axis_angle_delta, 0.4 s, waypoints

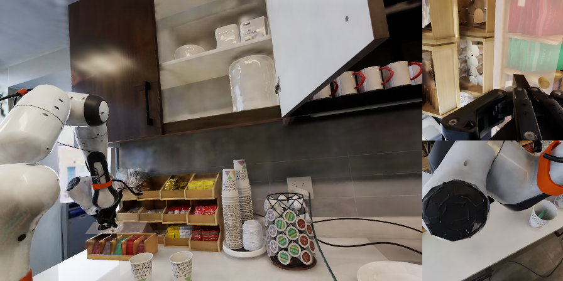R 421 535 171, 59 36 -72, -63 -36 -69, 0. Camera 12 -614 469, 71 69 8, 70 -71 -10

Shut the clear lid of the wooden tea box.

position: -1.9 -1.6 -3.3; rotation: 0.34 -0.91 -0.22 5.3; gripper: 0.0
